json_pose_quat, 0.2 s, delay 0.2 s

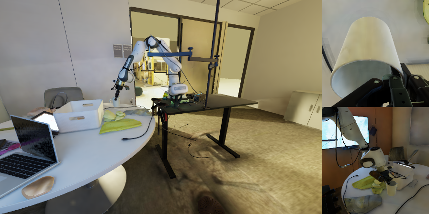R 633 -96 153, 36 1 -93, -2 100 0, 8. Camera 519 1218 445, -28 -91 -30, -96 29 0
{"arm": {"position": [0.633, -0.096, 0.153], "rotation": [0.184, -0.007, 0.983, 0.003], "gripper": 0.008}}

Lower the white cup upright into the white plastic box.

{"arm": {"position": [0.703, -0.074, 0.271], "rotation": [0.185, -0.028, 0.982, 0.004], "gripper": 0.000}}
